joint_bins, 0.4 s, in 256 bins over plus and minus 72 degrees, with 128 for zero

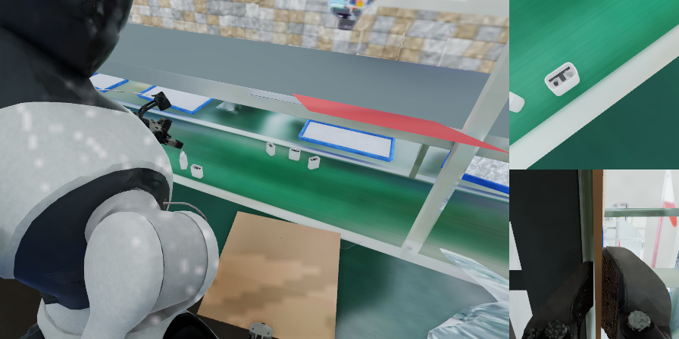R joints -118 -86 111 -69 -156 52 -64, 194 -243 9, 86 50 0, 0 0 100, 3. L joints 109 -80 -123 -134 50 -28 -60, 359 346 245, 80 -22 -56, -26 -97 1, 120. Camera -59 -474 821, 54 55 -64, 72 -70 0

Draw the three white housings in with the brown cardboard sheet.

119 126 129 111 126 120 131 0 128 128 128 128 128 128 128 255
